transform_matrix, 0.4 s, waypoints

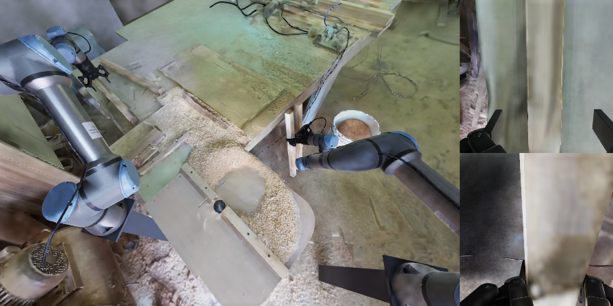R 754 -183 -365, 42 66 -62, 85 -53 0, 42. L 670 970 52, 0 0 -100, 84 -54 0, 87. Camera -21 -56 716, 47 21 -86, 22 -97 -11
right matrix: 0.332 0.846 0.416 0.754 0.526 -0.533 0.663 -0.183 0.783 -0.002 -0.622 -0.365; gripper: 0.042
left matrix: 0.536 0.844 -0.004 0.670 0.844 -0.536 0.001 0.970 -0.001 -0.004 -1.000 0.052; gripper: 0.087

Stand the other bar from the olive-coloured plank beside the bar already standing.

right matrix: 0.329 0.846 0.419 0.754 0.520 -0.532 0.668 -0.184 0.788 -0.002 -0.615 -0.363; gripper: 0.058
left matrix: 0.536 0.844 -0.004 0.670 0.844 -0.536 0.001 0.970 -0.001 -0.004 -1.000 0.053
